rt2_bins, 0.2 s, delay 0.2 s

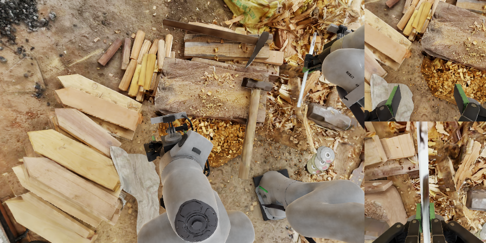R 476 -357 228, 2 -1 -100, -49 -87 0, 13. L 343 251 378, 44 0 -90, 1 -100 1, 88. Camera 328 275 1031, 7 -11 -99, -23 -97 9

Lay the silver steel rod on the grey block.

0 129 146 128 129 128 130 255 128 128 128 128 128 128 0
